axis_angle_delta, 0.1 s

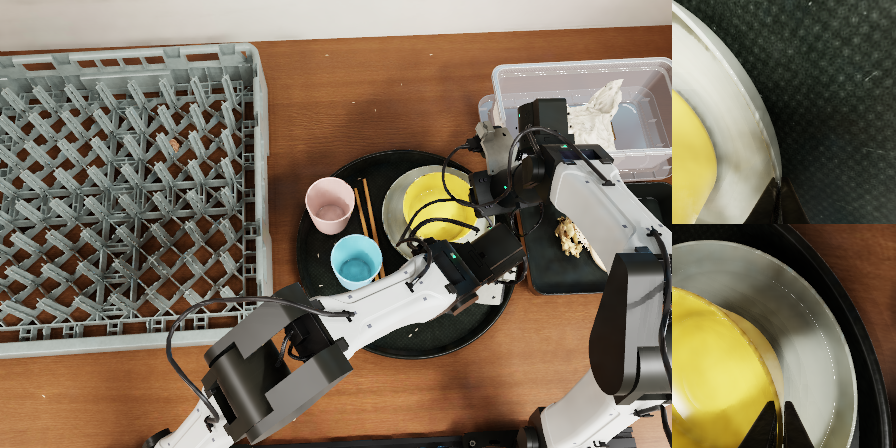R 385 -210 64, 28 28 -92, 24 -95 -22, 5. L 280 -135 33, 41 -7 -91, -89 19 -41, 2. Camera 28 28 885, 37 -1 -93, -5 -100 0

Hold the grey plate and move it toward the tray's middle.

right position: -0.2 0.2 -0.9; rotation: 0.61 0.78 0.13 1.2; gripper: 0.0
left position: 0.0 0.0 0.0; rotation: 0.90 -0.40 -0.18 0.1; gripper: 0.0
